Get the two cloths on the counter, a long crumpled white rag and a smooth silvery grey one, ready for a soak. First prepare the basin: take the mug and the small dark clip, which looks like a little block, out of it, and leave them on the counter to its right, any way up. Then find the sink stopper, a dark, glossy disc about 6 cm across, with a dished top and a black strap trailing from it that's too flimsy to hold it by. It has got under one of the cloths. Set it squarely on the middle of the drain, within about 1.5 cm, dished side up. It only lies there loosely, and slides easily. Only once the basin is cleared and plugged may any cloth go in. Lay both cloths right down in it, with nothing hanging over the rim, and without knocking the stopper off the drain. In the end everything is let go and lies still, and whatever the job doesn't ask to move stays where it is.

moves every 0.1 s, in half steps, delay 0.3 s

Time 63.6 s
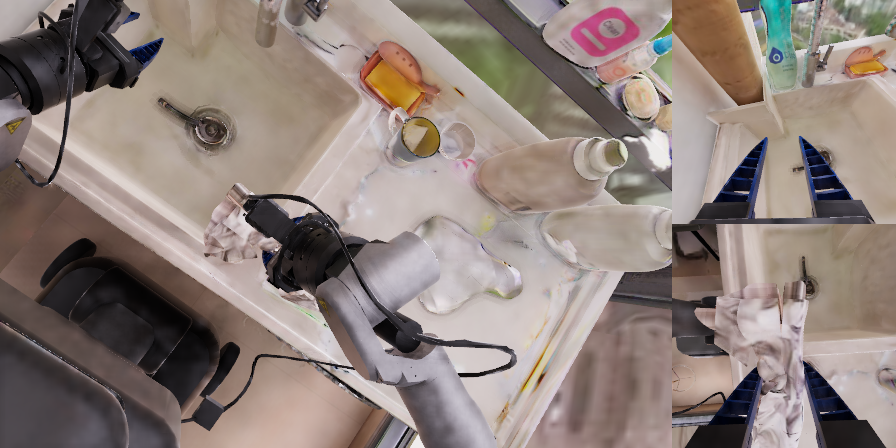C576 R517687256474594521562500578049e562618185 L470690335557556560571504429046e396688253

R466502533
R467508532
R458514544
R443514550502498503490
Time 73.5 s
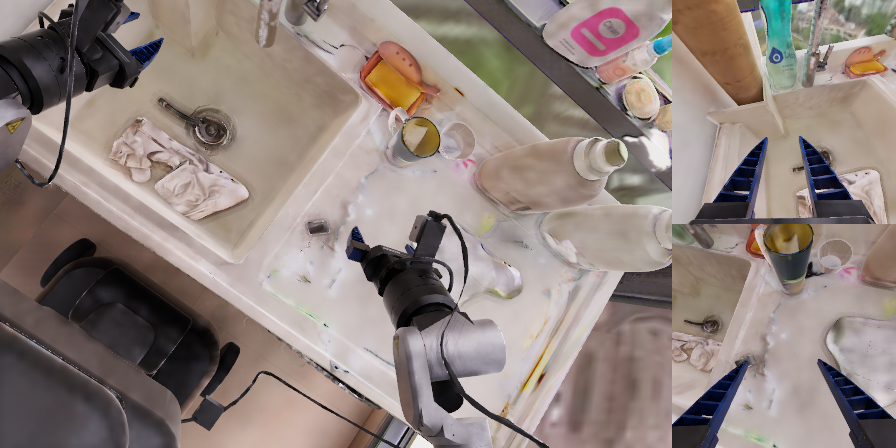C576 R570696253507586550593512466101e558611157 L470690335557556560571504429046e396688253

R561498473506522506500
R575500463506526506500
R553500475504518503500
R551502476502516503500
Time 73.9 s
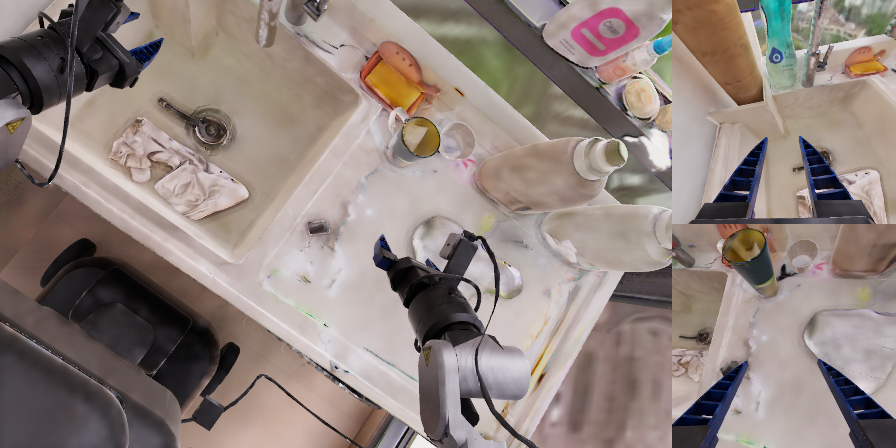C576 R582696247509585552586519453101e557609153 L470690335557556560571504429046e396688253

R561500473506520506500
R575500467506524506500
R552502473503518505500
R551500476505518504500
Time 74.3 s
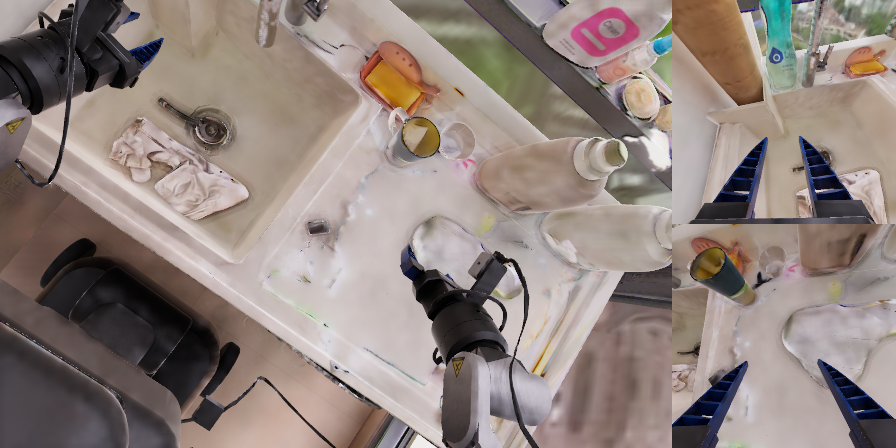C576 R591696243512584553580524445101e556608152 L470690335557556560571504429046e396688253

R554502474506518506500
R561500473505518504500
R547500478502516503500
R531500485502512503500
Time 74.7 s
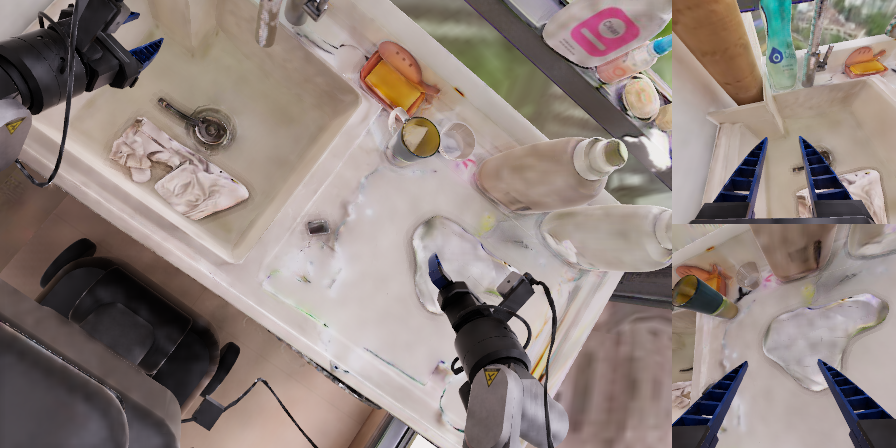C576 R603696237516583554571529436101e556609151 L470690335557556560571504429046e396688253

R524500489502508503500
R524500489501508502500
R524500489503508501500
R519500494503506501500e499514498
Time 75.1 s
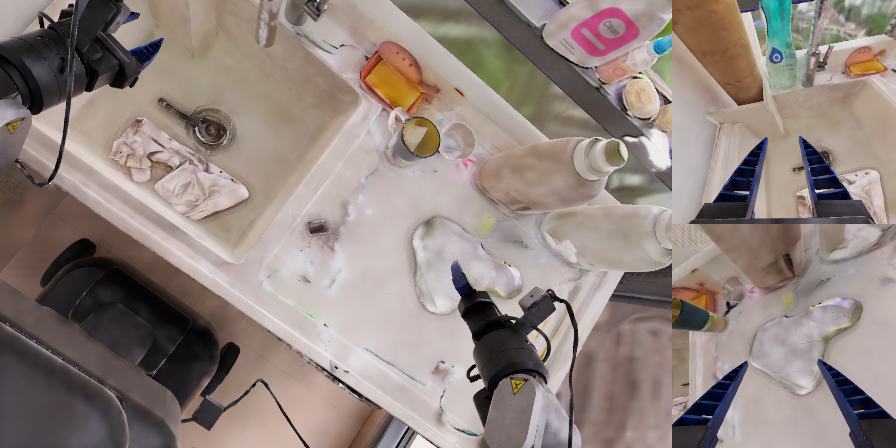C576 R610696234518582554564531430101e556611151 L470690335557556560571504429046e396688253

R518502492501506502500
R515500494501506502500
R517500493501506502500
R515500494
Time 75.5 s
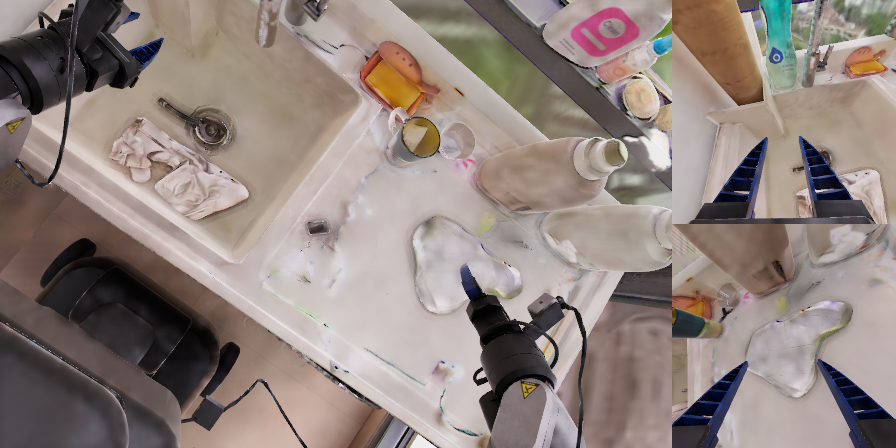C576 R613696233520582554562533428101e556613151 L470690335557556560571504429046e396688253

R510498497
R505496502
R503496501
R503498501
